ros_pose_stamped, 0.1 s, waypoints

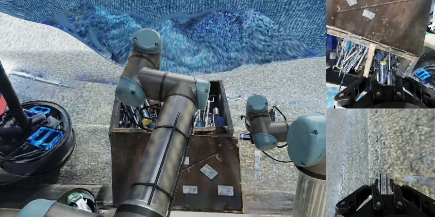R 586 -377 24, 18 -27 -95, -88 39 -28, 41. L 611 97 358, 24 0 -97, -1 100 0, 52. Camera -93 263 1097, 65 -21 -73, -31 -95 0
right_pose: {position: {x: 0.5856, y: -0.3773, z: 0.0239}, orientation: {x: -0.526, y: 0.834, z: -0.164, w: 0.004}}
right_gripper: {position: 0.0412}
left_pose: {position: {x: 0.6111, y: 0.0974, z: 0.3577}, orientation: {x: -0.007, y: 0.993, z: 0.000, w: 0.121}}
left_gripper: {position: 0.0524}

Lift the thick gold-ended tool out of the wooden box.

right_pose: {position: {x: 0.5839, y: -0.3771, z: 0.0411}, orientation: {x: -0.528, y: 0.834, z: -0.163, w: 0.007}}
right_gripper: {position: 0.0421}
left_pose: {position: {x: 0.6168, y: 0.0976, z: 0.3406}, orientation: {x: -0.006, y: 0.993, z: 0.001, w: 0.121}}
left_gripper: {position: 0.0391}
